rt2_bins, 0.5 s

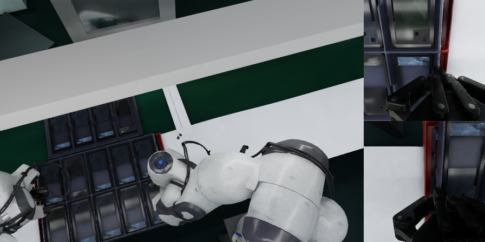R 260 -32 46, -1 0 -100, 1 100 0, 8. L 346 439 50, 1 0 -100, 1 100 0, 8. Camera 53 -33 1213, 35 -11 -93, -29 -96 0

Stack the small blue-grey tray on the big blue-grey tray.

0 128 128 128 127 128 129 147 128 127 127 128 129 128 146
